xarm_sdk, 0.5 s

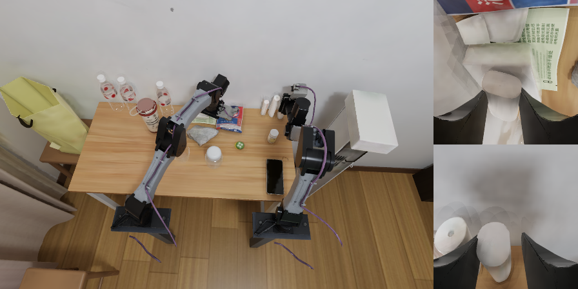R 543 -327 108, 98 0 -20, -1 -100 -1, 43. L 515 63 55, 32 4 -95, -91 30 -29, 33. Camera -171 -13 977, 47 1 -88, 4 -100 1
right.set_servo_cartesian([543.3, -326.6, 108.0, -175.8, -78.2, -4.4])
right.set_gripper_position(421)
left.set_servo_cartesian([514.9, 63.2, 55.1, -162.9, 7.6, -106.1])
left.set_gripper_position(326)

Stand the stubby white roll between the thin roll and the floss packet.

right.set_servo_cartesian([484.5, -322.3, 165.5, -172.5, -78.1, -7.8])
right.set_gripper_position(417)
left.set_servo_cartesian([442.1, 71.3, 119.7, -164.5, -1.7, -89.2])
left.set_gripper_position(0)
